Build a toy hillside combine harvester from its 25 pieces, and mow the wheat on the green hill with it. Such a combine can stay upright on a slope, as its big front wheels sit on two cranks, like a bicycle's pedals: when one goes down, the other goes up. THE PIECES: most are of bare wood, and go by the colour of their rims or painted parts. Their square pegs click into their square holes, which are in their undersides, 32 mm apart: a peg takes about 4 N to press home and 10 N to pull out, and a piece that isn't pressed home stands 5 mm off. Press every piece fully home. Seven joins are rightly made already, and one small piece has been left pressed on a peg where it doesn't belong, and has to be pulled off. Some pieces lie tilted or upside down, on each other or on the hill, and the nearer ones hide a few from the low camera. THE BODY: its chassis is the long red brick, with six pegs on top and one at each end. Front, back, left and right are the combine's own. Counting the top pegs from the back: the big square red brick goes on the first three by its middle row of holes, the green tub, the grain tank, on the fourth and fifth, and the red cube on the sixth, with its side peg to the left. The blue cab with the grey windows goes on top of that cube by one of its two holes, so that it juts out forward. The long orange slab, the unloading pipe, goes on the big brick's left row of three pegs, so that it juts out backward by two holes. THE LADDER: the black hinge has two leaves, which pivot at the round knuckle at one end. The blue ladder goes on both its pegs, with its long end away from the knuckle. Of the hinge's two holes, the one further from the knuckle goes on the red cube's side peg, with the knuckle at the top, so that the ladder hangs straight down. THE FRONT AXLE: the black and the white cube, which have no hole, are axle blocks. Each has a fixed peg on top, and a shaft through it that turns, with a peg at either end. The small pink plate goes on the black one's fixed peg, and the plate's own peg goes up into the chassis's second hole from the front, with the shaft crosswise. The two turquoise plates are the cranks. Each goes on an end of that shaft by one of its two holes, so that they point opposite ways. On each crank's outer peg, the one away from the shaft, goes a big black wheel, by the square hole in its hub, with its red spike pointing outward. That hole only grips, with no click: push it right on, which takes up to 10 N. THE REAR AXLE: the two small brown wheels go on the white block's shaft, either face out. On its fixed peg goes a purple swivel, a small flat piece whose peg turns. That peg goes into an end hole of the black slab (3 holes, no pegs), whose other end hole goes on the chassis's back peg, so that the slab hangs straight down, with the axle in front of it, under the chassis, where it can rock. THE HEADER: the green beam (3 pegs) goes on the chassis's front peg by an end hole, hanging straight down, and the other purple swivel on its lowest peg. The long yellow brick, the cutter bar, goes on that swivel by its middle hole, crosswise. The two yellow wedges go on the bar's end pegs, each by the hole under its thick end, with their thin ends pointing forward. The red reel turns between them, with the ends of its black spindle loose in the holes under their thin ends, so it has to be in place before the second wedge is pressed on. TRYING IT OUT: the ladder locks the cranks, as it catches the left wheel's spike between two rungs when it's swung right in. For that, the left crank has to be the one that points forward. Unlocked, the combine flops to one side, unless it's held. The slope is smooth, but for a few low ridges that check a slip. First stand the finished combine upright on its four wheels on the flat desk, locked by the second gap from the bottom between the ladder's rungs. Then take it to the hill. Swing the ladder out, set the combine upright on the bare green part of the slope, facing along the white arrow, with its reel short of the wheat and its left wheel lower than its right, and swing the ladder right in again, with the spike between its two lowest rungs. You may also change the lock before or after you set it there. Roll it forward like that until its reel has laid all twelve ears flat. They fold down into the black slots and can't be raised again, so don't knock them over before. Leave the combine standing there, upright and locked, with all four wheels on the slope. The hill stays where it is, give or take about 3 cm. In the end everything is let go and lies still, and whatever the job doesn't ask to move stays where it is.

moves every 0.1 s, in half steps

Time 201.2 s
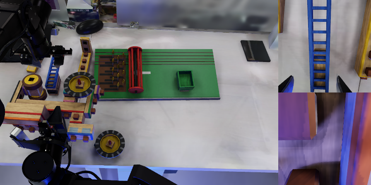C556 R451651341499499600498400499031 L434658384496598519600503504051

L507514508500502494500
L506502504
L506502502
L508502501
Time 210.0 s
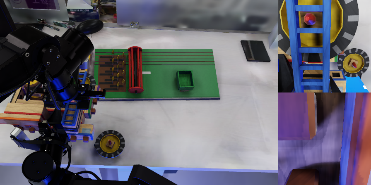C556 R451651341499500600498400500031 L465638336502598518600499495031

R496480500502500504490 L498514496496500502490
R496472502502500506490 L498516496
R496472502502500506490 L498514494494500502490
R496468502505498508490 L498514494494498502490
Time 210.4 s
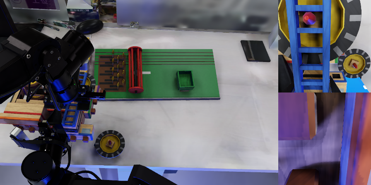C556 R451651341499500600498400500031 L465639336502598518600499495031

R496464500505498508490 L497516492492500505490
R496462500505498508490 L495516492492500505490
R496456502505498510490 L495518492492500505490
R494450502507498512490 L495520490490500505490
R494450502507498510490 L495520490490500505490
R494446502507498512490 L495522488490500505490
R494440502507498514490 L495524488488500507490
R494438502507498514490 L495524488488500507490
R494432502509498515490 L493526486488500507490
R494426502509498515490 L493528486488500507490
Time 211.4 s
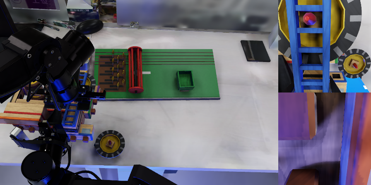C556 R451651341499500600499400500031 L465639336502598518600499495031

R500500500500500500490 L500500500500500500490
hold
R500494500 L500504498
R500494500 L500504498
R500498500 L500500498
R500500500 L500498498
L500498498
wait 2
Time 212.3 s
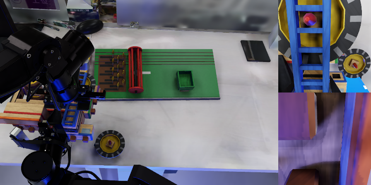C556 R451651341499500600499400500031 L465639336502598518600499495031

hold
R498502502 L500502498496500500490
L500504500494500500490
L500504498492500501490
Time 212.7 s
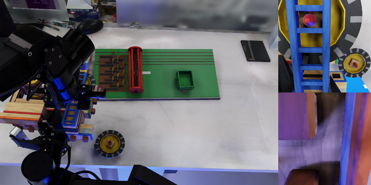C556 R451651341499500600499400500031 L465639336501599517600499495031

L500506498492500501490
L500506498494500500519
L500506496496500500519
L500504498498500500515
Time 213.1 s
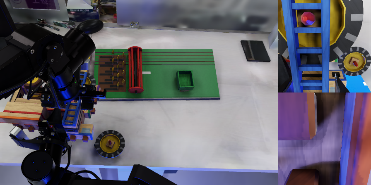C556 R451651341499500600500400500031 L465639335501599514600499495047

hold
hold
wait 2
L500482496
L500460494
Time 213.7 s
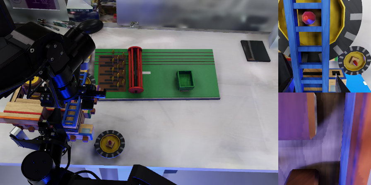C556 R451651341499500600499400500031 L465637335501599514600499495048

L499448492
L497448490
L492460507504500498500
L488468525510500495500
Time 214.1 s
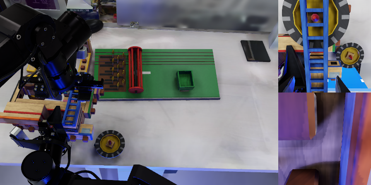C556 R451651341499500600499400500031 L464628336503599516600498495048

L481466547518500493500
L478460562522500493500
R505496486496498500490 L467468576520502495500
R512492473492496501490 L458480585514502499500
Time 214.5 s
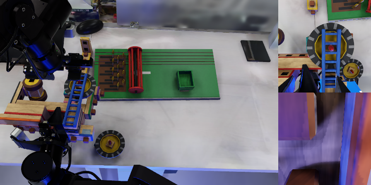C556 R452652339498502600498400502031 L458623348506596527600495496048

R525484458488496505490 L453502579504502504500
R537472451489498511490 L456518567498504504500
R563464456489502519490 L476514534496504502500
R584464464490506523490 L493502509
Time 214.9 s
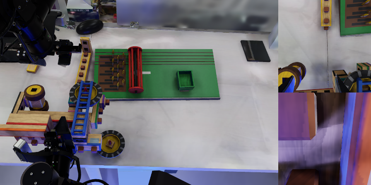C556 R459648330493509599504401510031 L451626359504597526600497496048

R607462477492512533490 L504492498
R619460484495514540490 L504494500
R634460491497518548490 L504494500
R642462494500520552490 L502494500
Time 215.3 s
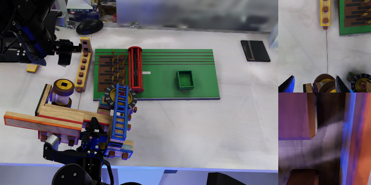C556 R480640327495513599529405513031 L451625359504597526600497495048

R646468494504522556490 L502496500
R646472492506522560490
R638482489507520568490
R629488487507516574490
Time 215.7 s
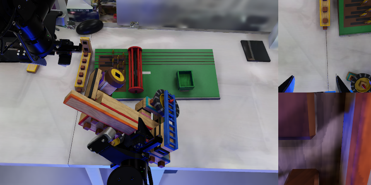C556 R506635324501510600565424507031 L451625359504596526600497495048

R603496489509510576490 L502478500508500497500
R584498492509508578490 L506460502516500495500
R556496494511502577490 L531476490512506495500
R540494497513498575490 L555502482504512496500
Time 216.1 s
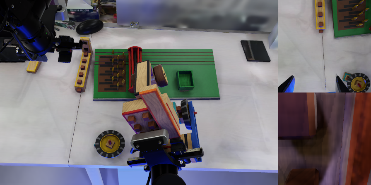C556 R520634323501504600593464501031 L455620357508595532599495491048

R520488501513492575490 L570536469492516501487
R508482501513488575490 L572552463486514501487
R500480502513488569490 L575562451482516503489
R498482502512488561490 L574570445480516505495
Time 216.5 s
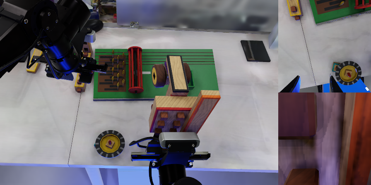C556 R522630323495494600599511506031 L469630348509597521598495479034

R500494500508492534490 L572576435478518507500
R500502500503496512490 L567580431479516509500
R500506500 L555576430481514509500
R500508500500498494490 L545570433483514509500
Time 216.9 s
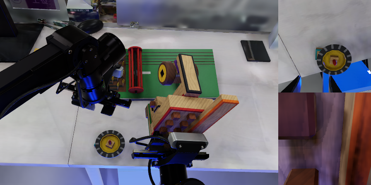C556 R522629323494491599597524508031 L482644334505600507594498467033

R500508500499498492490 L534562444487512509500
R500508500499498492490 L528560448489510509500
R500508500500498494490 L516558465492506507500
R500506500 L508558477494502506500
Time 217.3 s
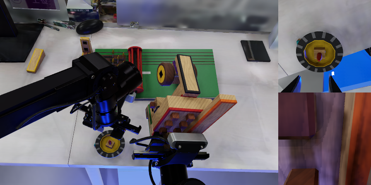C556 R522629324493492599597522509031 L486655324501600500592499461033

L504536494
L500518500
L498506502
L496506500
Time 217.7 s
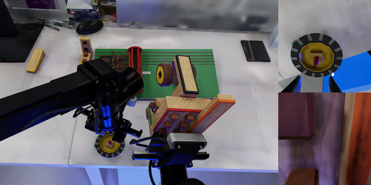C556 R522630323493492599597521509031 L487657324500600499592500460033

L496506500
L496506500
L496506500
L496504500
hold
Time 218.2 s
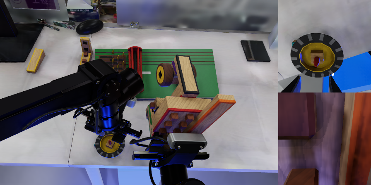C556 R522630323493492599597521509031 L487658324499600499592500461033

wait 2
L500516502502500500500
L500532504502498498500
L502538504
L504538504
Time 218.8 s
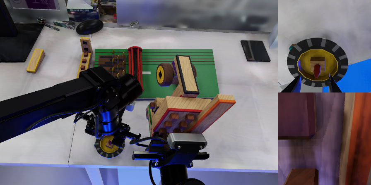C556 R522630323493492599597521509031 L486664324499600499592500462033

L504532504
L504526504
L504518502
L504512502
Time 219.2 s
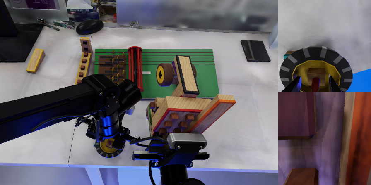C556 R522630323493492599597521509031 L486669324500600500593500462033

L504506502
hold
hold
hold
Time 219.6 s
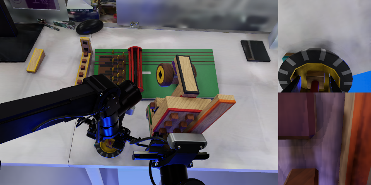C556 R522630323493492599597521509031 L486669324500600500593500462033

L502500500500500500467
L502500500500500500467
L502498498500500500481
L502498498500500500481
L500500500500500500481
L500500500
hold
L500484500
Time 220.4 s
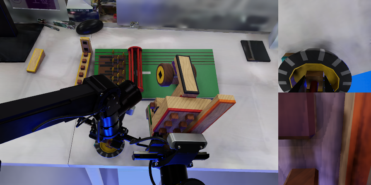C556 R522630323493492599597521509031 L486669324500600500593500462019

L502468502
L503452508497494492490
L501444512495488486490
L499434518492482476490
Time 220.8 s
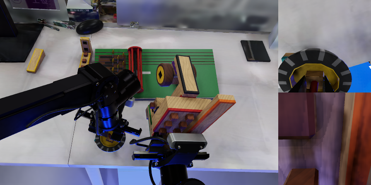C556 R522630323493492599597521509031 L487661326505600498594495467019

L498426522492480470490
L498414524490476465490
L498406524489476461490
R488502503499500508490 L494392524491474455490
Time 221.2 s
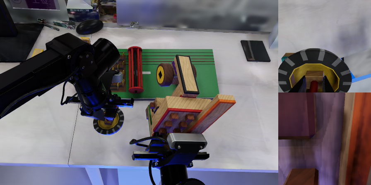C556 R521630324493492599597521509031 L486645332527596496595472483019

R478504505497498518490 L490384527493472450490
R469506510496498530490 L484374523495474450490
R463508513497500538490 L481370519497476450490
R455514513495500546490 L477368512499478452490
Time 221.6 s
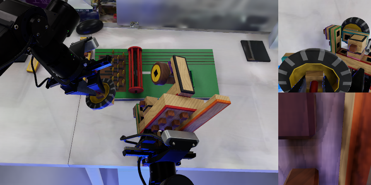C556 R515632326493493599592538509031 L482623339555584502584445501019

R451516513494500553490 L474368506501480454490
R455518511494500553490 L496426500500488470490
R459520511493502549490 L518484495499498486490
R466520508493502541490 L536522500500502494490
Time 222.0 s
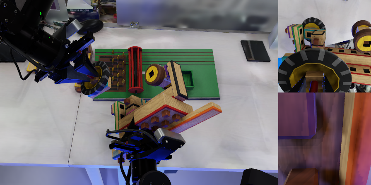C556 R506636328495494600575565508031 L481613339566575506575434508019

R472516506494502532490 L540528505502502494490
R486512501497502516490 L541528509506500494490
R496508500498502506490 L541526511506500496490
L535520510506500496490
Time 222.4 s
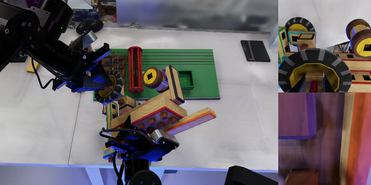C556 R503638329495495600568573507031 L488620339566575505574433508019

L529516508506500496490
L519512507
L513502507
L506496506
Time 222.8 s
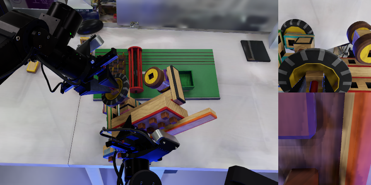C556 R503638329496495600568573506031 L491623340567574506574433507019

L504496504
L504498504
L504496504
L504496504
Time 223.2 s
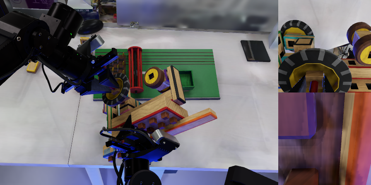C556 R503638329496495600568573506031 L491623340567574506574433507019

L504496502
L502496500
hold
hold
L504500500
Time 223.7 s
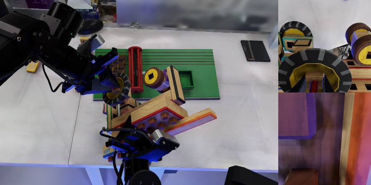C556 R503638329496495600568573506031 L492623341567574507574433506019

L508502501
L508502501
L508504501
L504504502
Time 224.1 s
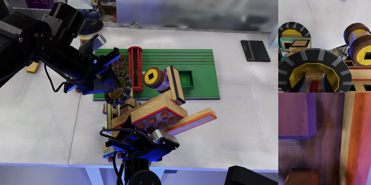C556 R503638329496495600568573506031 L493623341568573507573432506019

L502504500
hold
hold
L502504502
L504504502
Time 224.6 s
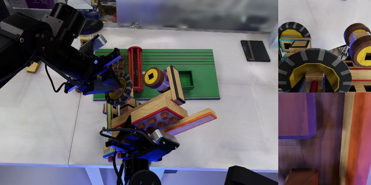C556 R503638329496495600568573506031 L493623341568573507573432506019

L504506500
L502504500
L502504500
L502502502
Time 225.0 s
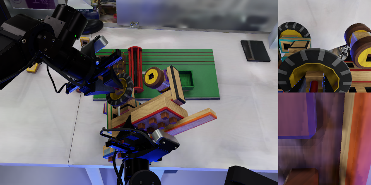C556 R503638329496495600568573506031 L494624341568573506573432506019

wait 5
L498502502
L496504502
L496504504
L496504504
L496504502
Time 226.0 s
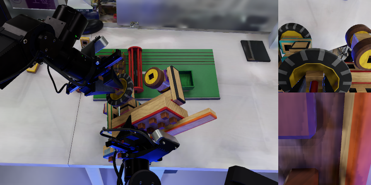C556 R503638329496496600568573506031 L494625341568573506573432507020

L496502502
L498502502
L500500500
L502498500
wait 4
L502502500502498500490
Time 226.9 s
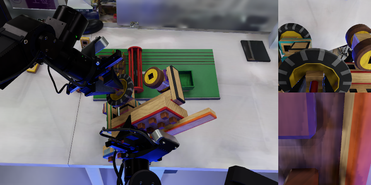C556 R503638329496495600568573506031 L494625341568573506573432506020

L504502500504496500490
R498496498 L502504498506494500490
R492492499500496502490 L502506498506492500490
R490488499502494504490 L504508500500496504490
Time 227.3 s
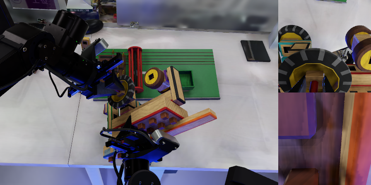C556 R504638329497496600568573505031 L494626341568573510573432506020

R488484499505494508490 L508506501497500508490
R484478497505492510490 L506508500492504507490
R480476495507490510490 L504512500492506503490
R476474496507488510490 L502514496492506497490
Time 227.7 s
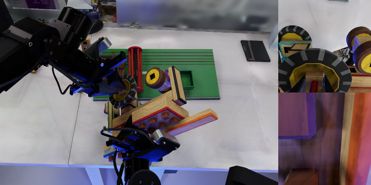C556 R504638329498496600568573505031 L495626341567574507574433507020

R474470496507486512490 L500514496494504494490
R470468494509484513490 L502514494498500494490
R468464494509484515490 L501514492502498498490
R465458492511482517490 L505514492500496502490
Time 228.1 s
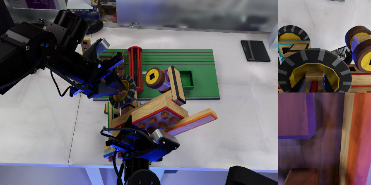C556 R504638329498496600568573504031 L495626341570571508571430506020

R463456492511480519490 L507516491499496508490
R459452493513478521490 L508520493495500510490
R455448491513476521490 L508522493493502513490
R451446491516474523490 L505524492489506509490
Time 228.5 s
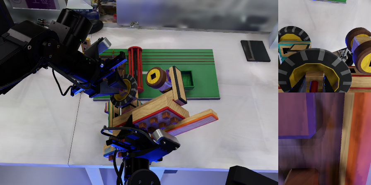C556 R504638329499496600568573504031 L496626341568573509573432507020

R449444489516472523490 L503526492488508505490
R445440490516472525490 L503526490488508501490
R443438488518470525490 L503528488490504497490
R441434488518468527490 L503528486494500498490
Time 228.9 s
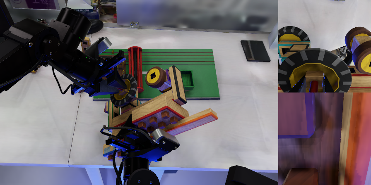C556 R504638329499496600568573504031 L496626342570571507571430506019

R439430486520468529490 L507530483496498500490
R437426486520466531490 L509530483494498506490
R435422484522464533490 L511532483493500513490
R500500500500500500490 L500500500500500500490
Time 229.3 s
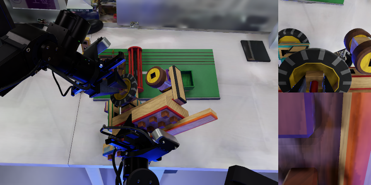C556 R504638329500496600567574503031 L496626342569571511571430505019

L500500500500500500490
R496494500 L502506498
R492492499 L500506498
R494494498502496504490 L498504498
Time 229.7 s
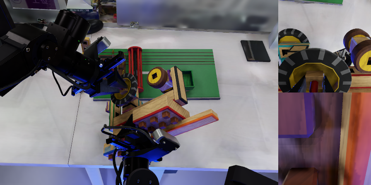C556 R505638329501496600568574502031 L496625342570570511570429505019

R496498500502496504490 L494502496
R494496500502494504490 L496502496
R494496500502494504490 L496504498
R494496498502494504490 L496504498
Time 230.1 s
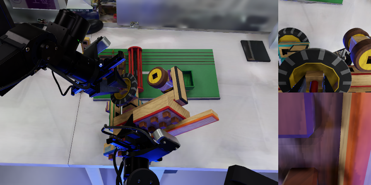C556 R505638329501496600567574502031 L496625342570571511571429505019

R494496498 L496504498
R494496498 L496504498
R494496498 L496504498
R494496500 L498504498
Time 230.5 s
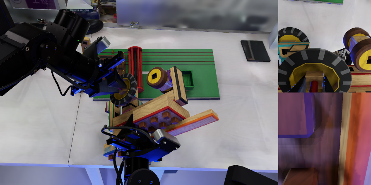C556 R504638329500496600567574503031 L496625342570571511571430505019

R496496500 L498504500
R496496500
R496496500
R496496500
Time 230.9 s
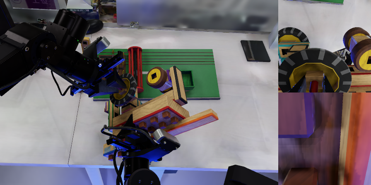C556 R504638329499496600567574504031 L496625342570571511571430505019

R498496500
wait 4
R498498500 L502504498498500506490
R496498500 L502506498497500510490
R494494500502498502490 L502508496499498508490
